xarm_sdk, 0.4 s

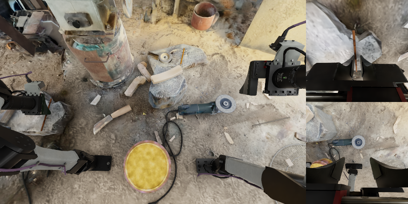R 272 -351 293, 46 2 -89, 2 -100 -1, 87. L 234 551 76, 27 -1 -96, -1 -100 1, 19. Camera 66 -3 704, 35 2 -94, 3 -100 -1
right.set_servo_cartesian([272.1, -351.0, 293.5, -179.4, -27.6, 0.8])
right.set_gripper_position(850)
left.set_servo_cartesian([234.1, 550.6, 76.3, 179.5, -15.9, -0.4])
left.set_gripper_position(184)

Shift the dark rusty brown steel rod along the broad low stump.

right.set_servo_cartesian([272.0, -351.0, 293.6, -179.4, -27.6, 0.7])
left.set_servo_cartesian([229.2, 549.9, 100.0, 179.0, -15.3, 3.4])
left.set_gripper_position(191)
